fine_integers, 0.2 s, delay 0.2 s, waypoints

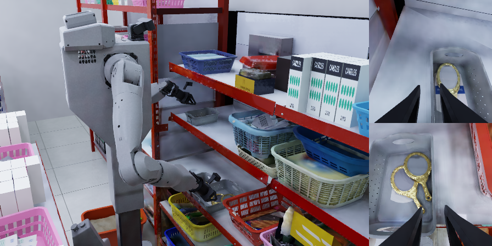R 389 -291 100, 69 18 -70, 11 -98 -14, 32. L 506 257 434, 81 3 -58, 14 -98 15, 28. Camera -302 -1632 1050, 35 87 -34, 93 -37 0
38918,-29090,9974,-27467,-722,-11185,3222,50616,25654,43356,27151,2975,14045,2841

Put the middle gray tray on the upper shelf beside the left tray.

38902,-29071,9982,-27577,-738,-11100,3286,44998,24841,43046,27749,647,12872,3258
